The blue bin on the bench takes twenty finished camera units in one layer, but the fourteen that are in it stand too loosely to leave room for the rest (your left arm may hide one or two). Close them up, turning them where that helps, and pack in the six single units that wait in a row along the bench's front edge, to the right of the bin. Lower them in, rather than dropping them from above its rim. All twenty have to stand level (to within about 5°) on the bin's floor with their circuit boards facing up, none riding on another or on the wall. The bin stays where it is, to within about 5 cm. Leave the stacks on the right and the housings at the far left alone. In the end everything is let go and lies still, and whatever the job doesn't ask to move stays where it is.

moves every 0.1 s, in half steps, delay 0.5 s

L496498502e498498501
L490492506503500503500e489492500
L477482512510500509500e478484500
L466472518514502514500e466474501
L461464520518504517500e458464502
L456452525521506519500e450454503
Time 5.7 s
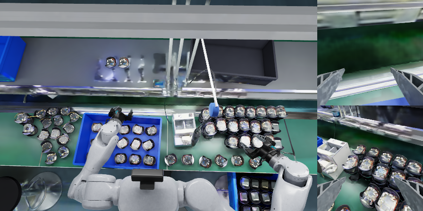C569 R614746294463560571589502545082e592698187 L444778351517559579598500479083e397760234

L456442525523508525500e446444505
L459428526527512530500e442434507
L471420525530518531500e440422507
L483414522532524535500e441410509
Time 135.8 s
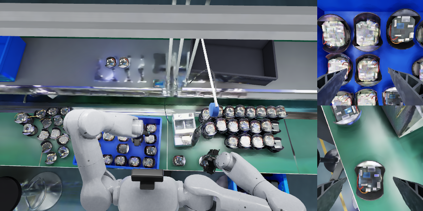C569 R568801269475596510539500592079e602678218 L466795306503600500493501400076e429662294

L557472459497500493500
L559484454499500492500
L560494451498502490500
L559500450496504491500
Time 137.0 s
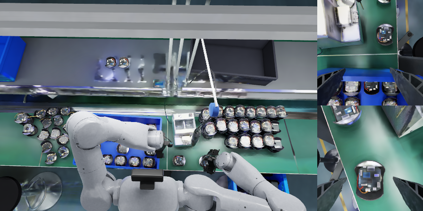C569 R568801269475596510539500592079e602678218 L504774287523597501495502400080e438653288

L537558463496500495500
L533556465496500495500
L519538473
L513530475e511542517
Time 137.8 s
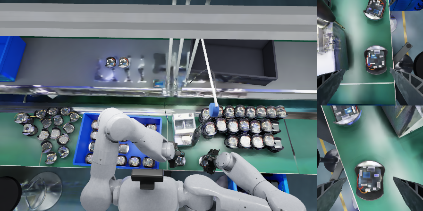C569 R568801269475596510539500592079e602678218 L523791276533594500495502400080e457668295

L505516485e500526511
L503514486e496526512
L507512484495500498500
L507512484
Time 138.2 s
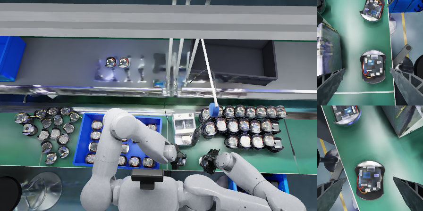C569 R568801269475596510539500592079e602678218 L526796274535594500495502400080e460675298

L505514485
L501510487
L498504490
L496502491
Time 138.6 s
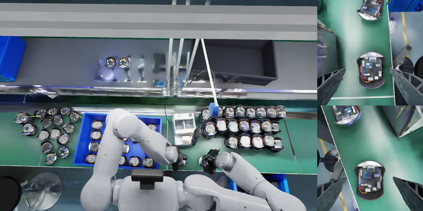C569 R568801269475596510539500592079e602678218 L528799273535594500495501400080e461679299

L496502491
L496502491
L496502491
L497502493
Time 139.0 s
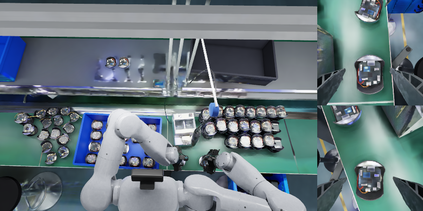C569 R568801269475596510539500592079e602678218 L529801272536593499495501400080e462681300

L496502495
L497502497
hold
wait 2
L498530501502498499500
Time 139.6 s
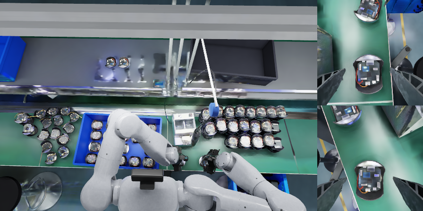C569 R568801269475596510539500592079e602678218 L529801271536593498495500400080e462682300

L498560501502496499500
L495554498
L497532499
L501522502
L502512504500498500470
L502504504500498500470
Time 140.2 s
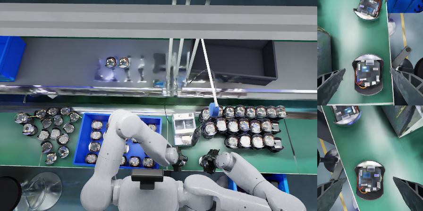C569 R568801269475596510539500592079e602678218 L529805271536593499495501400080e463684300

L502500504500498500482
L502500504500500500487
L502500504500500500487
L502500504500500500487
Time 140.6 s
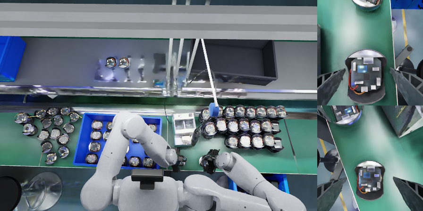C569 R568801269475596510539500592079e602678218 L528811270536593499496500400074e465689300

L500476504
L496452506
L479420517
L461400527
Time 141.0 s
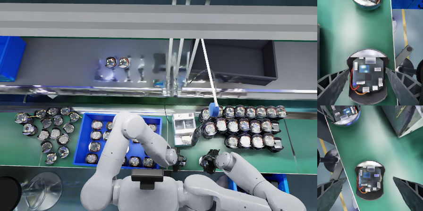C569 R568801269475596510539500592079e602678218 L528812270536593499497500400064e465689300

L454390536504502498490
L454390536
L451392538
L449394538502502499490
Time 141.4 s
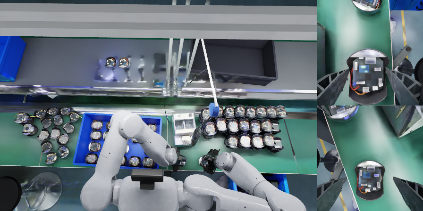C569 R568801269475596510539500592079e602678218 L527806271535594498497499400064e462684300

L457428533
L467460529
L453486522
L440492527
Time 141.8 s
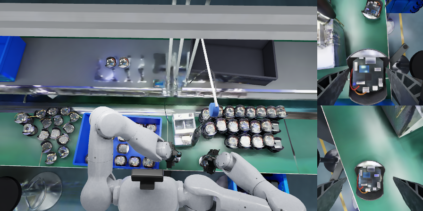C569 R568801269475596510539500592079e602678218 L517785276535594497495499400064e446667297

L432496528e441482472
L432496528502500499490e441484468
L430498529
L429500527
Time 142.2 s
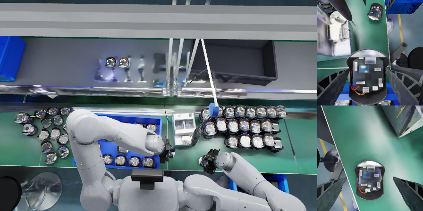C569 R568801269475596510539500592079e602678218 L509773281536593497494500400064e431658291

L433500526
L449504519
L464508513
L461528505
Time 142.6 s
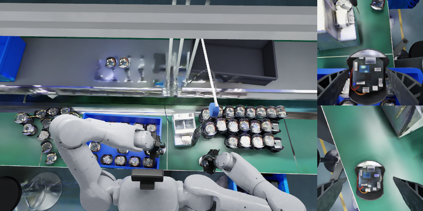C569 R568801269475596510539500592079e602678218 L495773286535593497492500400064e420655286

L452544500
L450552495
L454554493
L455554495
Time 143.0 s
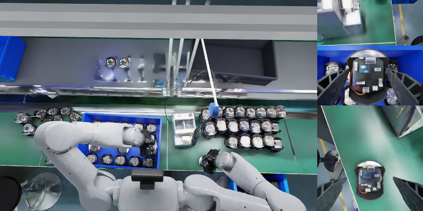C569 R568801269475596510539500592079e602678218 L484774290536593498493500400064e410656282

L457552496
L471532497
L477526497
L478526500
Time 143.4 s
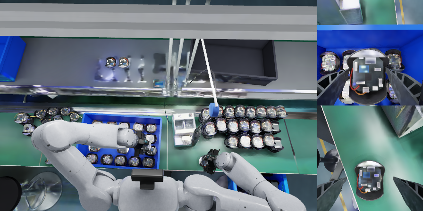C569 R568801269475596510539500592079e602678218 L475782291536593498492501400064e406659283

L478526500
L483520501
L487516501
L489514500500500500490
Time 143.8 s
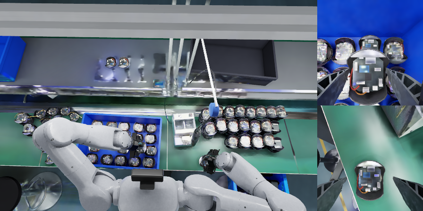C569 R568801269475596510539500592079e602678218 L468791289536593498493500400064e404664285

L490512502
L490512502
L490512502
L490510502
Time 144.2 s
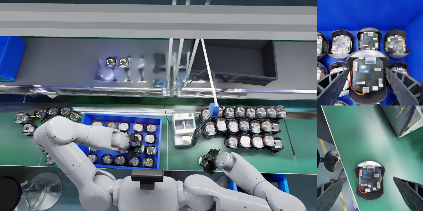C569 R568801269475596510539500592079e602678218 L464795289536593498493500400064e403667287

L494506502
hold
hold
hold
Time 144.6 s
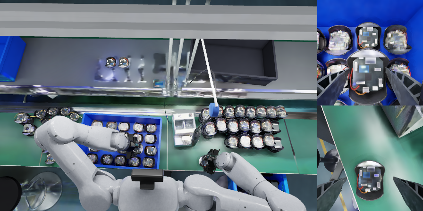C569 R568801269475596510539500592079e602678218 L462798289536593498493500400064e403668287

hold
hold
hold
hold
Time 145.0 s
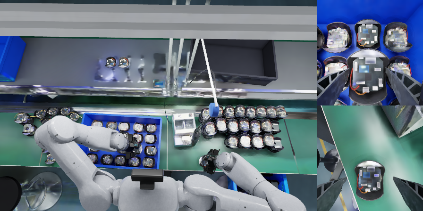C569 R568801269475596510539500592079e602678218 L461799289536593498493500400064e402669288

R506510498498500494500
R509522496495502489500
R507522497495500489500
R502524499
R500528500
R499528498
R498528496
R501530497
R501524497
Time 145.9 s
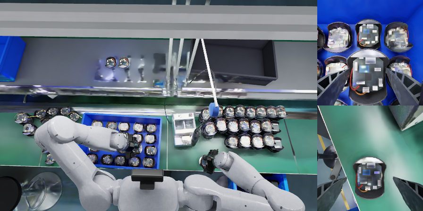C569 R569804269481598508540500592079e603681220 L461799289536593498493500400064e402669288

R501512497500500500471
R501504497500500500471
R501502497500500500481
R502500499500500500485
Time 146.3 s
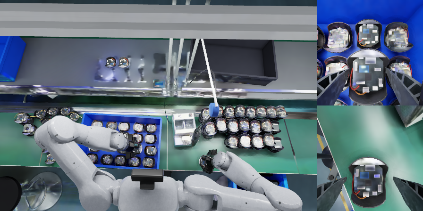C569 R569810269481598508540500592079e605685222 L461799289536593498493500400064e402669288

R502500499500500500485
R502500499500500500485
R502494499
R501488497
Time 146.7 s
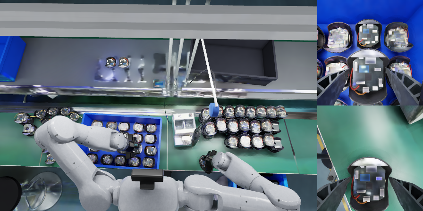C569 R569812269481598508540500592066e605686223 L461799289536593498493500400064e402669288

R500442496
R498400496
R505426502
R506472504
R501496502
hold
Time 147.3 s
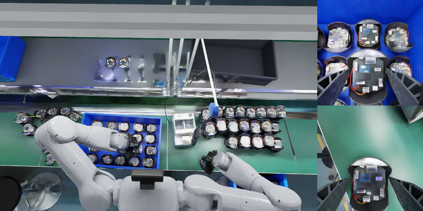C569 R569809268480598508540501592066e605684222 L461799289536593498493500400064e402669288

hold
hold
hold
hold
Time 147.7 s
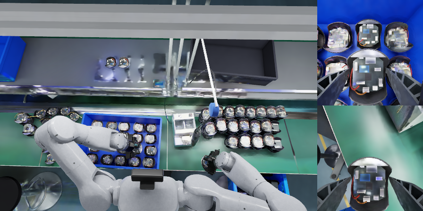C569 R569799268481598508540500592066e601676217 L461799289536593498493500400064e402669288

hold
R487500501500494500490 L499512498
R476502504501486502490 L498524496
R467504503502482504490 L498530494
R466506501500482504490 L498530496
R466504501500482504490 L501530497
R467504503502482504490 L501530497
R468504502502482504490 L500532496
R466504501500482504490 L500532496
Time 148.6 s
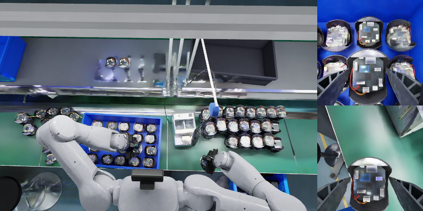C569 R567799268480598508535500594066e602677218 L461802289536593498493501400064e403671289

R467506503500482504490 L500520496498502501514
R467506503500482504490 L501506497498502501506
R468506502500484504490
R468506502501488502490 L501488497
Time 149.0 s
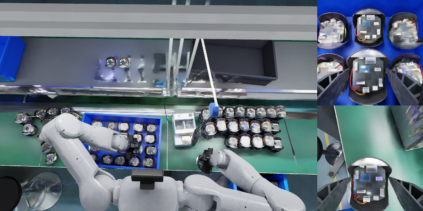C569 R561799269477597506523500597066e603680220 L461808289536593498493501400064e404676292

R468508502501490502490 L501476497
R468508500501490502490 L499470498
R478506500 L497480499
R478508498 L500480500
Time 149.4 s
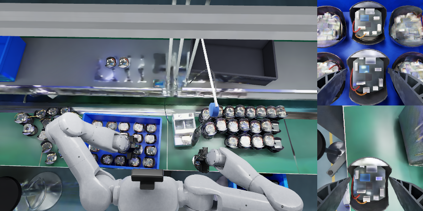C569 R555800270474597502511500599066e605684223 L461811289536593498493500400071e404679294

R476512499 L504476498
R470514500499500498490 L506472500
R467512498 L508470499
R465510499 L509470501
